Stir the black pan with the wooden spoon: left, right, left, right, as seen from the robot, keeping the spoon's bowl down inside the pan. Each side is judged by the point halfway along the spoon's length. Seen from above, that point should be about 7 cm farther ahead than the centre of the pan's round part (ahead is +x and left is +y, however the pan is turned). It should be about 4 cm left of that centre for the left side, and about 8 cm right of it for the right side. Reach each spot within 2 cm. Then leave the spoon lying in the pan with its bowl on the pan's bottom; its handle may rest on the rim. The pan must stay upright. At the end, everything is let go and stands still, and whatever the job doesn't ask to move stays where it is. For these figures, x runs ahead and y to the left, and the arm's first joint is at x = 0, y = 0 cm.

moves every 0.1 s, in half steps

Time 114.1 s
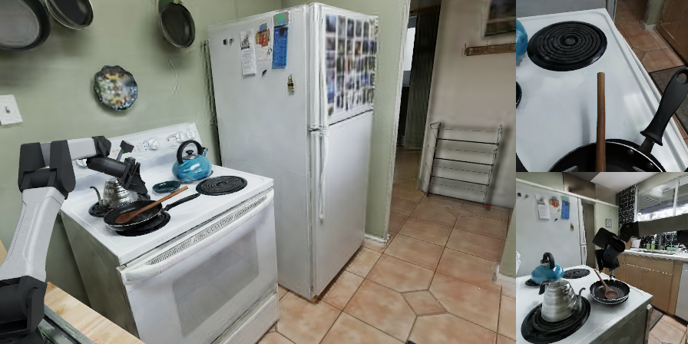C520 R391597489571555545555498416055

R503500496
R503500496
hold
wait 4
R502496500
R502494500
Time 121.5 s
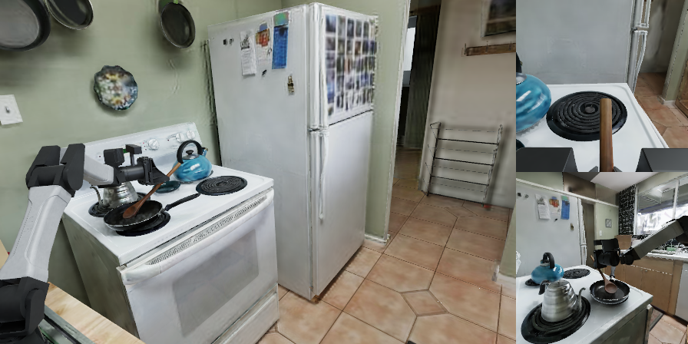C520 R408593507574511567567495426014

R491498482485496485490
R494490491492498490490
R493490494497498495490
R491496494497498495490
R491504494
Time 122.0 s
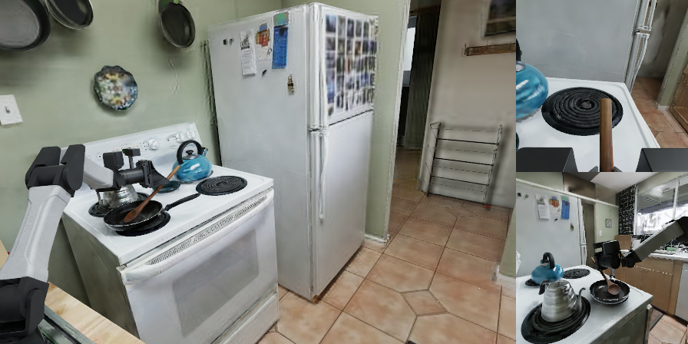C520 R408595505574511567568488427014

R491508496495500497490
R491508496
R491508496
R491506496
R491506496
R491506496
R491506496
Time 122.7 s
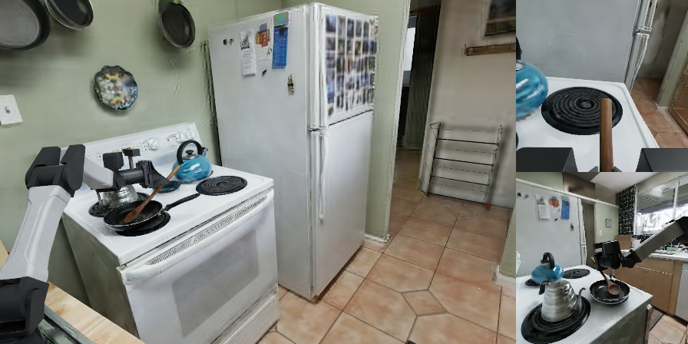C520 R408595505574511567568487428014

R491506496
R495504497
R498504498
R503504496
R504502499
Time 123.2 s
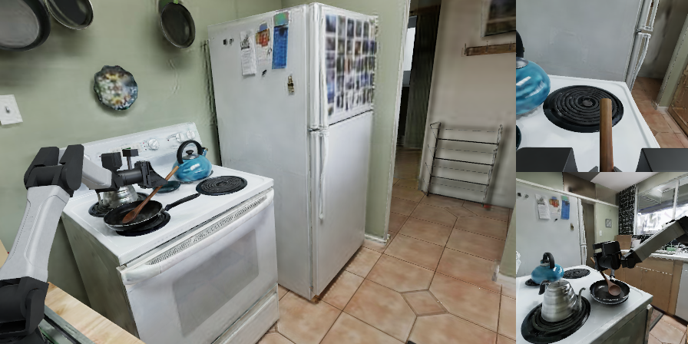C520 R407595505573511567568486428014

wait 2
R491504506502494502490
R481504514503486505490
R457508530504472511490
R436510544507460516490
R420508551510450520490
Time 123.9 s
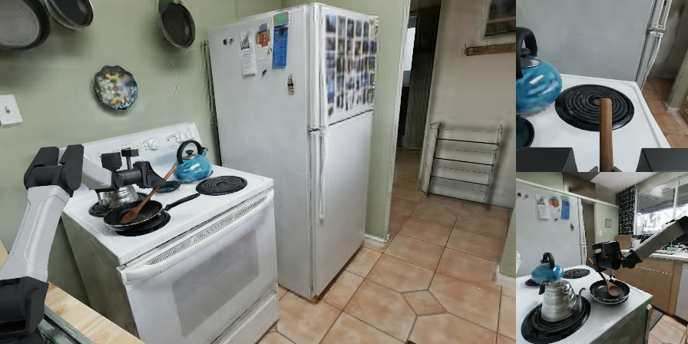C520 R403596508567513573575488434014

R412508554513446525490
R410504553515444527490
R412502550516444530490
R425500540515452526490
R439502529512460523490
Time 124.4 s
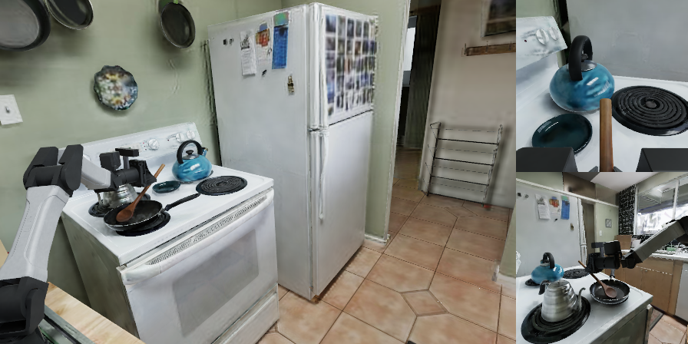C520 R390596517541513590591503458014

R467508514505480513490
R489512502501494506490
R521510488496514499490
R539512477493526493490
R553508468490538488490
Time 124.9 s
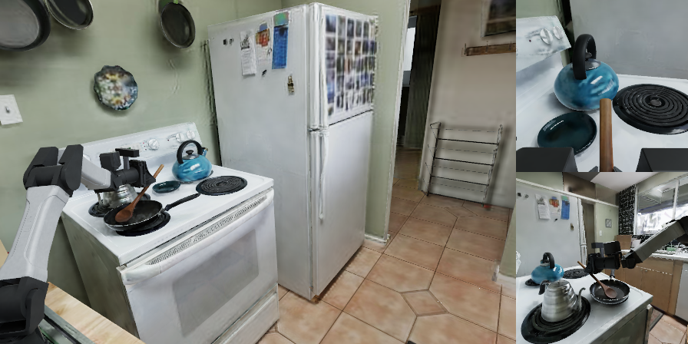C520 R391597516543514589590503456014

R561504461491542484490
R566498456491546482490
R569492453493548482490
R572492447493548484490
R573492443493550484490
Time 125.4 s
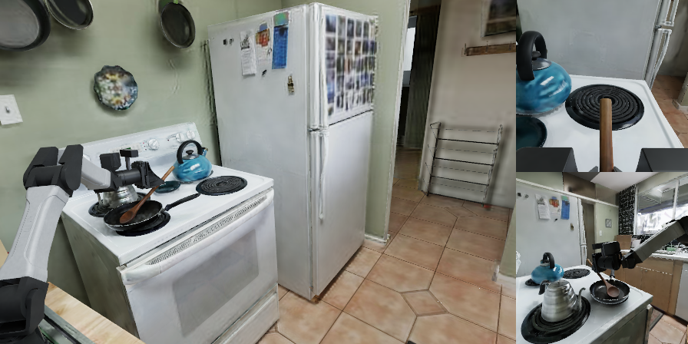C520 R403596508568512573574492433014

R578492438495550487490
R582490435495552487490
R585490431496554489490
R592490429498556491490
R580492439499546494490
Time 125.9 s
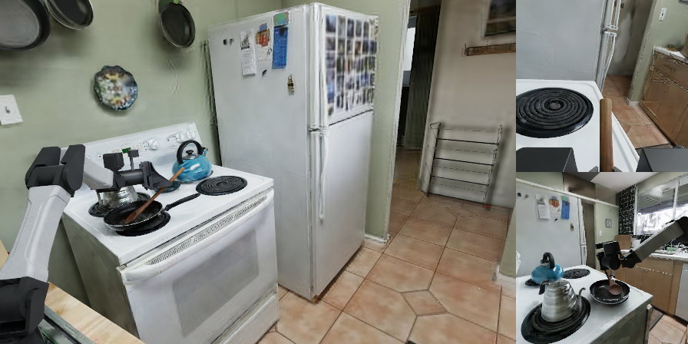C520 R415594497587508549549484415014

R563492449501538494490
R529494477502518498490
R502498500502500500490
R472502527502480502490
R454504548503466505490
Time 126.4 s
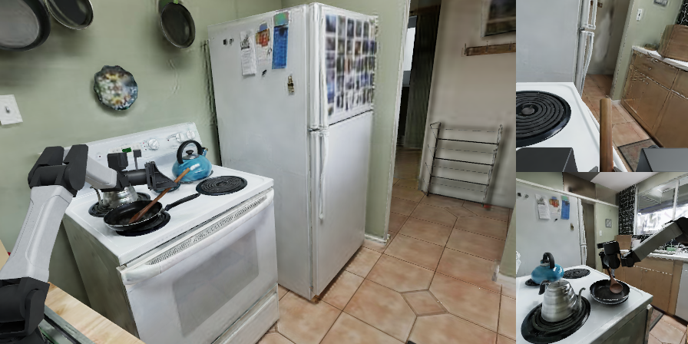C520 R419594493591507542542483411014

R434508562502454509490
R419510569504446511490
R414510570505444513490
R417508569507444514490
R419508565509444518490
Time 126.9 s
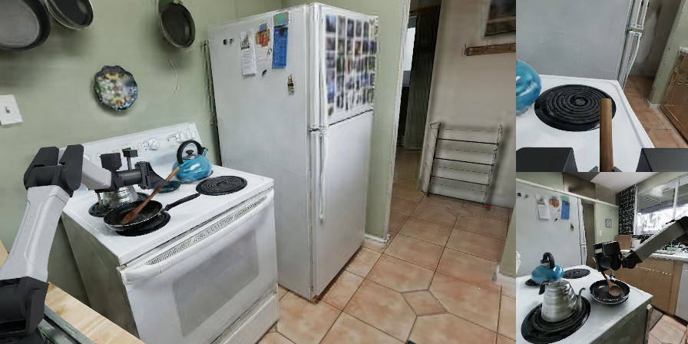C520 R407596504575511565566486426014

R420508563510444520490
R419504559514444523490
R417502557514446523490
R416500552515446526490
R417498549515446526490
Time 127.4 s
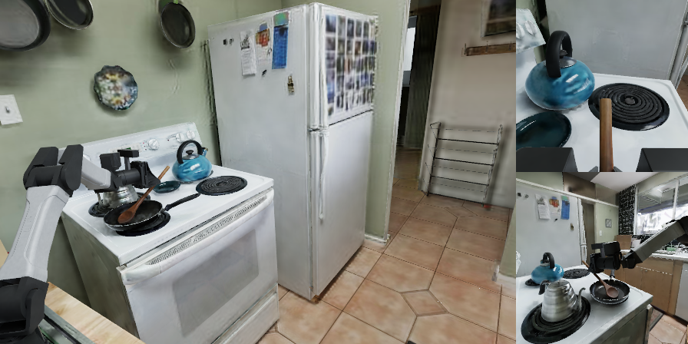C520 R395597514551514585586498449014

R427498538514454523490
R441500529510462520490
R469502514505478513490
R491504504503494507490
R518504491498512498490
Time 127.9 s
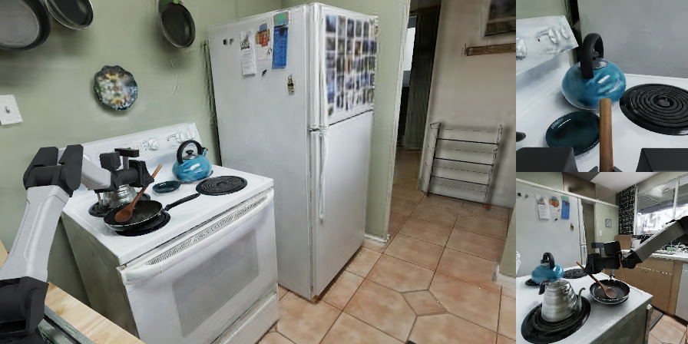C520 R388596517537514592592506461014

R539506479496526491490
R555504468493538486490
R563504460491544484490
R566500454491546484490
R567496450491548482490
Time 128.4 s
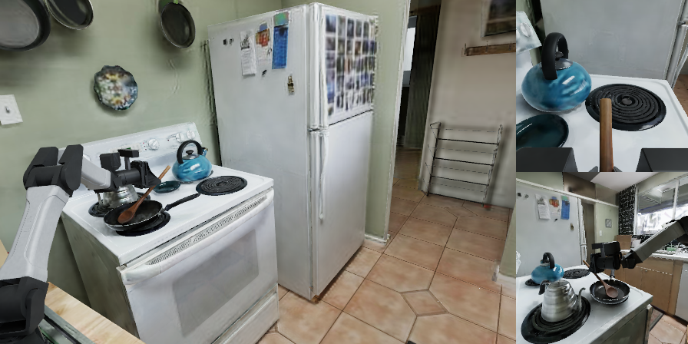C520 R398597511558514580581496442014

R570494447491548484490
R573492443493550484490
R577490440495550487490
R582488437496552487490
R583488433498552489490
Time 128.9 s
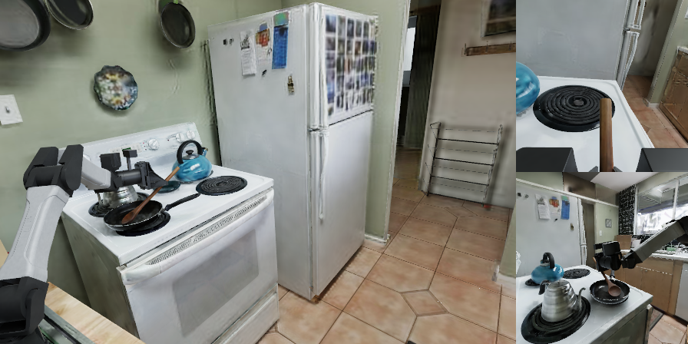C520 R409595502580510560561486422014

R592488429498554491490
R580490439499546494490
R566492448501538494490
R529494477502518498490
R500498500502500500490
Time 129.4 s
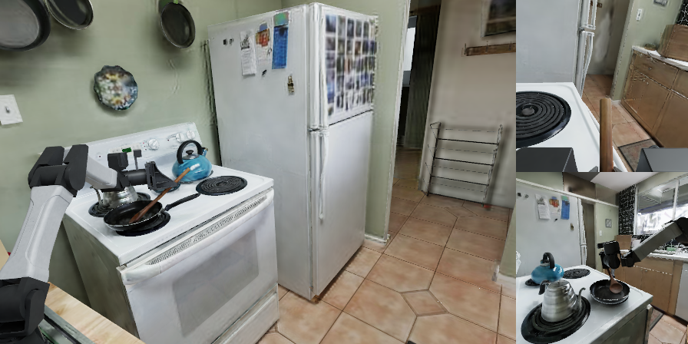C520 R420594493591507540541483410014

R470506529501480504490
R452510547502468509490
R449510551502466511490
R444524556502468521490
R450530557504474529490
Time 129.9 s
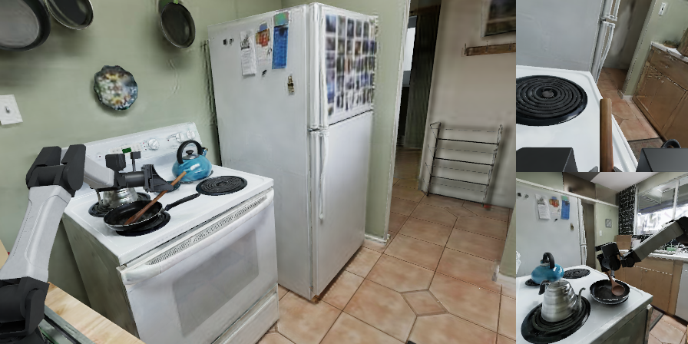C520 R414599496585515550552477418014

R455526560513480535490
R465526554519488537490
R473526543518496534490
R481526535516500532490
R485520532516502530490
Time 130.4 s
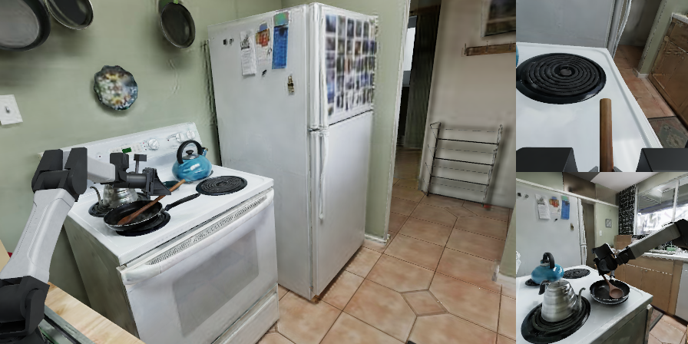C520 R410606500580530552558484420014

R488516528517504526490
R490508529518502522490
R493508523514504519490
R496510520513504519490
R498514520513506519490
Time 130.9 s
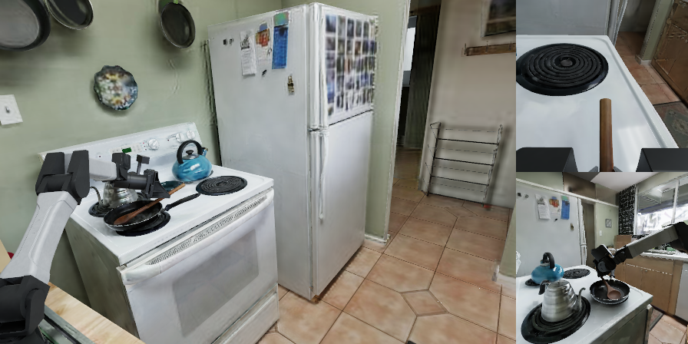C520 R408609500579537549556490418014

R498510520513504517490
R500504520513504515490
R502500519512502511490
R502498519511500508490
R505498517509500508490
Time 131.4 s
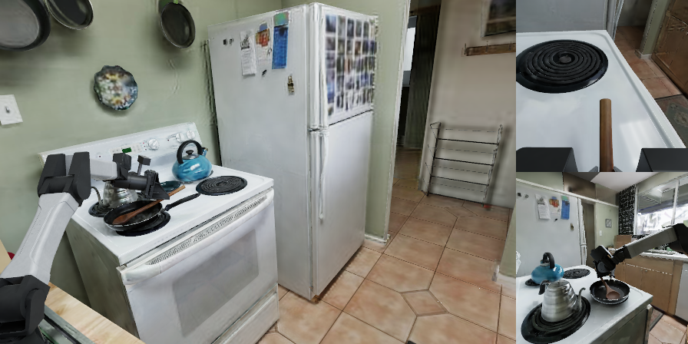C520 R407610501579539548555493417014

R505498517509500508490
R504498513507500507490
R503500507505500505490
hold
hold
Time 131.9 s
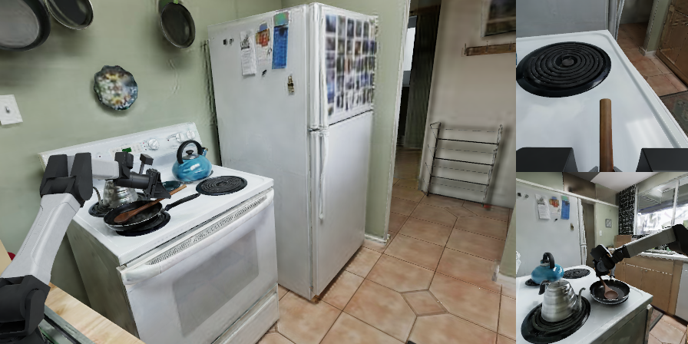C520 R408610503577540550555498416014

hold
hold
hold
R500500500500500498532
R500500500498500498532
R500500498498500500528
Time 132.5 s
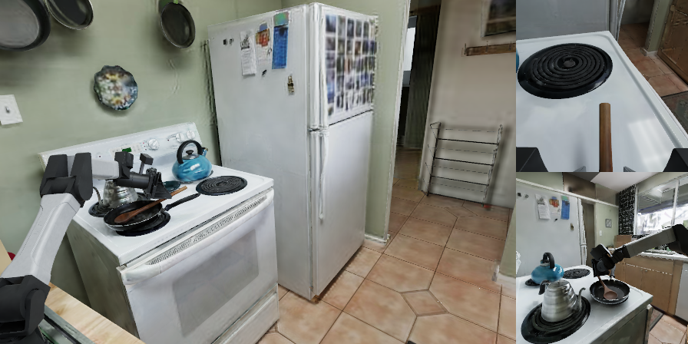C520 R408610503577539550555499416043

R501498496496500499506
R501476496499500496500
R501452496504500493500
R498410487509500486511
R499374473510500482511
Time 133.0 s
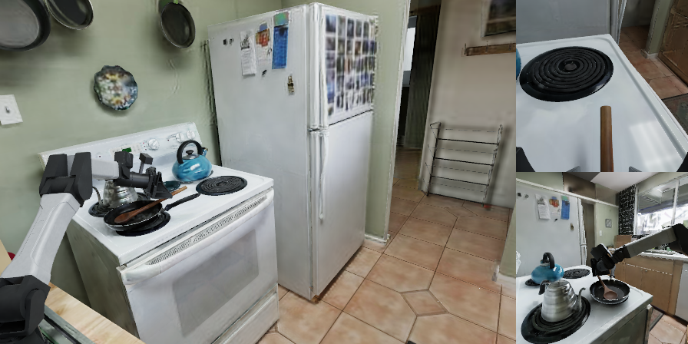C520 R408608503578537551555499417053

R499348445509502477518
R497360456510502482510
R491358445510502480507
R493404456505502485500
R496444460496502487500
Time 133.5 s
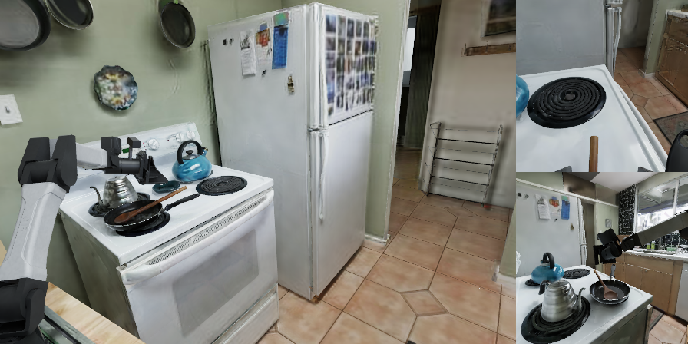C520 R408589498580526553555501417067

R497466473496502491500
R498472477497502493500
R496468481
R495464483
R495464487
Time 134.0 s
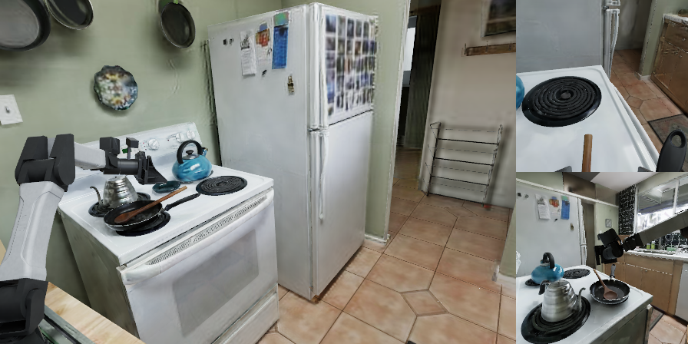C520 R408588496581525552555497416067

R496468491
R499480494
R500498498
R502510500
R500512500
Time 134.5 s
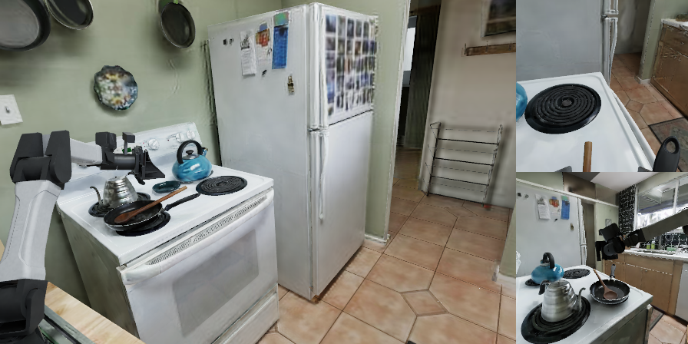C520 R408583495582523552554499416067

R500512500
R500512500
R502508502
R500506502
R500506502
R500506502
R500506502
R502506502
R500506502
R500506502
R500506502
R500506502
R500506502
R500506502
R502506502
R502504502
R500506502
R500506502
R500506502
R502504502
hold
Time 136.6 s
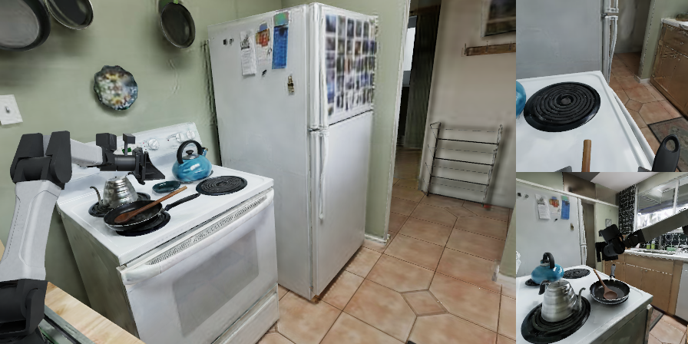C520 R408585495582524552554498416067

hold
hold
hold
hold
hold
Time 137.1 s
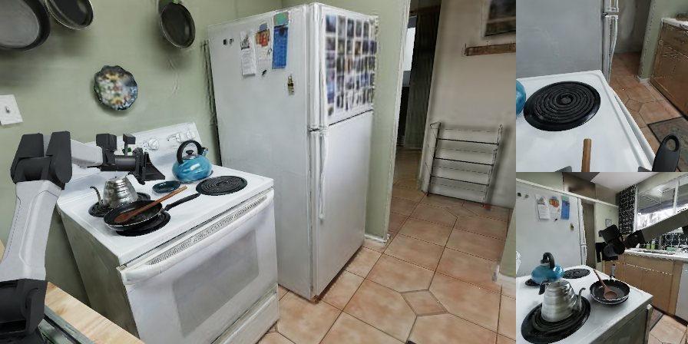C520 R408585495582524552554498416067

done
